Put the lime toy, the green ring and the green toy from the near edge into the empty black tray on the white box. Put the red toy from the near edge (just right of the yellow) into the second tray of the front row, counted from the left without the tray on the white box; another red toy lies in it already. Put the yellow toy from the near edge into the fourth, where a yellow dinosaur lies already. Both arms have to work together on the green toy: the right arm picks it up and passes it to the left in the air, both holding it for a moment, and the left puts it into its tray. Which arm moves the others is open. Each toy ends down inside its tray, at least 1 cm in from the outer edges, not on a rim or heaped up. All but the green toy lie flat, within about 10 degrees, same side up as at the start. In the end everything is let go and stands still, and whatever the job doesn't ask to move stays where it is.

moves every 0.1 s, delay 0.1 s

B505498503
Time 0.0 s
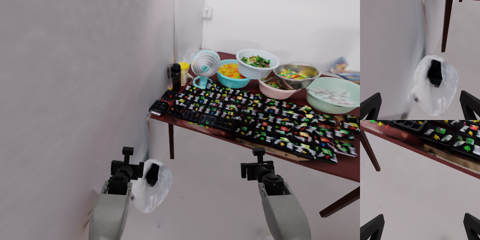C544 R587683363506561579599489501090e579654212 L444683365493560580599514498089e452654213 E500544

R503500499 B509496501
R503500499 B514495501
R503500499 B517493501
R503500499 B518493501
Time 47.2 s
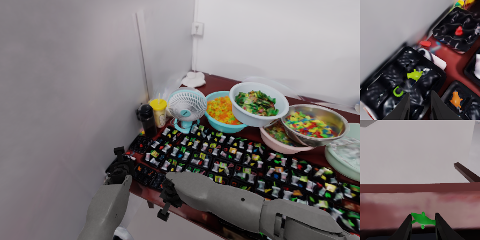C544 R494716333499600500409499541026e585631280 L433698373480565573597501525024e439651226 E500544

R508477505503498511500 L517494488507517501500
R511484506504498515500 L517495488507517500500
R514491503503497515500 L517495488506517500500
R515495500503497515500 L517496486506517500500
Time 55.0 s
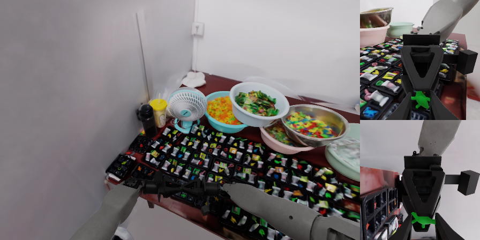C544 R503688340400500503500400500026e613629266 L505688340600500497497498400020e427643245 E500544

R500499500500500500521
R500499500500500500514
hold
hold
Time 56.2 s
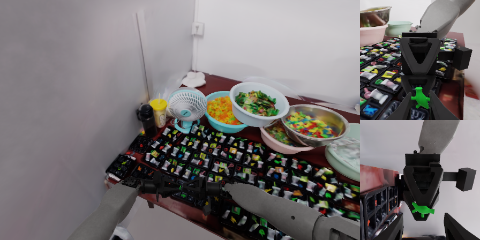C544 R506687340400499503501400500046e615628266 L502688340600503496496498400020e425641246 E500544

R533502499 L460502514504503519500
R529502499 L464500516504503519500
R515501499 L468501514503503519500
R504501499 L469501513503503518500
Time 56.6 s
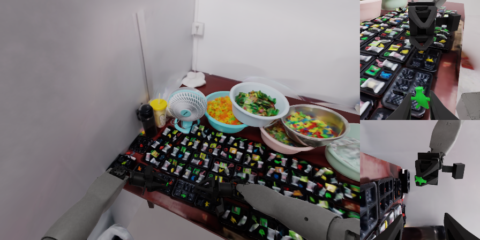C544 R518688340400501504499400500046e621625264 L487690345595529492492501400020e414635250 E500544

R497500498 L469501512503503518500
R496499498 L468501512503503519500
R498500498 L467501513503503519500
R498500499 L467500514503503519500
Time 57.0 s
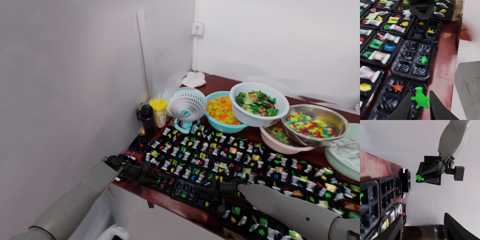C544 R519688340400501504499400500046e621625264 L476692349584553489487501401020e407629254 E500544

L468500514504503519500
L469500514504503518500
L468500514503503518500
L467500514503503518500
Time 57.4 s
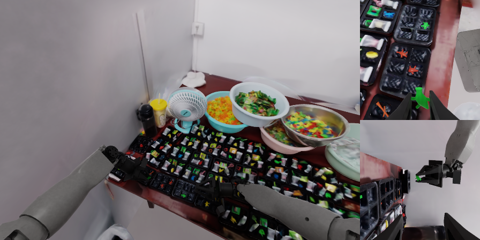C544 R518688340400501504499400500046e621625264 L464693354567573489482502402020e403623258 E500544

L468500514503503518500
L468500513504503519500
L468501513504503519500
L469501513504503518500
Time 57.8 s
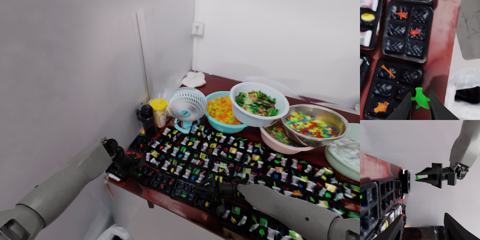C544 R518688340400501504499400500046e621625264 L452695358545589490476501403020e400619263 E500544

L469501514504503518500
L468501513505503518500
L468502513505503518500
L467503512505503518500
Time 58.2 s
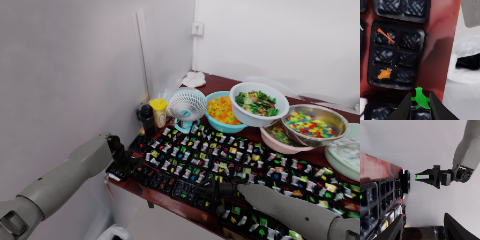C544 R518688340400501504499400500046e621625264 L440696363520598494471500404020e399615266 E500544

L480500508503502510500
L483500508503501508500
L479503507503501510500e501500502
L477504507503501512500
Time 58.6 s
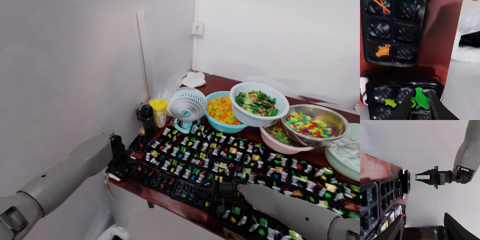C544 R518688340400501504499400500046e621625264 L433697367503600499467500406020e398613268 E500544

L487503503501500506500
L494506501500500503500
L496508501500500502500
L497509501501500502500
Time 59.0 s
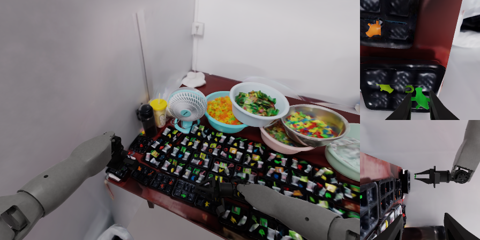C544 R518688340400501504499400500046e621625264 L427699369494600502467500406020e399613268 E500544

Re502497503 L497509500500501502500
Re502496504 L496508500500500502500
R501498502 L496509500500500502500
R501498502 L496508501500500502500
